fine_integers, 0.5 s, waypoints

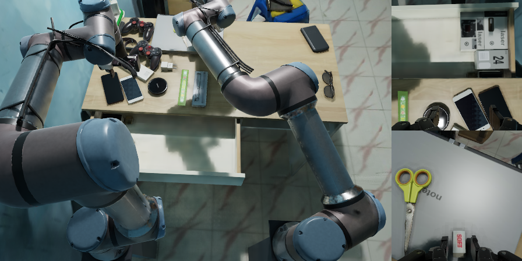R 882 26 60, 16 7 -99, 39 -92 0, 34. L 520 300 213, 0 0 -100, 3 100 0, 72. Camera -84 -6 997, 45 4 -89, 5 -100 -2
88235,2615,6023,-30360,-6101,-2622,3381,51987,29977,21322,442,31363,7,7159

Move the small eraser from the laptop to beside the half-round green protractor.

88123,2668,4083,-30256,-6498,-2610,3360,51974,29975,21304,440,31375,12,7243
